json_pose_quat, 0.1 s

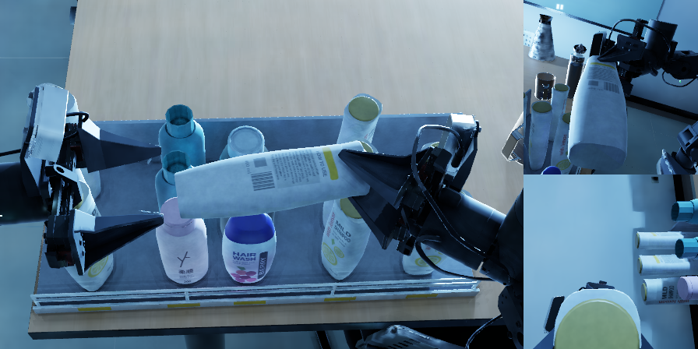R 341 -112 328, 56 83 -6, -5 -4 -100, 36. L 319 82 341, 11 -99 -1, -97 -11 22, 84. Camera 5 1 872, 52 -4 -85, -1 -100 4
{"right": {"position": [0.341, -0.112, 0.328], "rotation": [0.657, -0.694, 0.219, -0.196], "gripper": 0.036}, "left": {"position": [0.319, 0.082, 0.341], "rotation": [0.524, 0.577, -0.412, 0.471], "gripper": 0.084}}

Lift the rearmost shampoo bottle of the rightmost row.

{"right": {"position": [0.339, -0.109, 0.340], "rotation": [0.672, -0.681, 0.207, -0.202], "gripper": 0.000}, "left": {"position": [0.319, 0.081, 0.341], "rotation": [0.524, 0.577, -0.413, 0.472], "gripper": 0.085}}
